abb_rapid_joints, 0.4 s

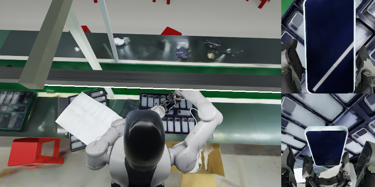R joints 36 -57 -63 -77 95 51 34, 456 -296 170, -9 9 -99, -76 -65 1, 103. L joints 42 -104 -23 -72 68 18 -60, 407 -237 137, 47 -45 -76, -76 -64 -9, 88. Camera 54 9 1323, 37 0 -93, 3 -100 1
T_ROB_R: MoveAbsJ [36.3,-57.4,-63.2,-77.1,95.4,50.5,33.8], vmax, fine, tool0;
T_ROB_R: g_MoveTo 103.4;
T_ROB_L: MoveAbsJ [41.9,-104.1,-23.2,-72.1,67.5,17.6,-60.3], vmax, fine, tool0;
T_ROB_L: g_MoveTo 88.5;

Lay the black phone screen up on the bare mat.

T_ROB_R: MoveAbsJ [33.6,-57.2,-62.3,-78.2,98.6,49.3,28.1], vmax, fine, tool0;
T_ROB_R: g_MoveTo 103.2;
T_ROB_L: MoveAbsJ [41.5,-103.9,-22.8,-72.1,66.8,18.0,-60.2], vmax, fine, tool0;
T_ROB_L: g_MoveTo 47.5;
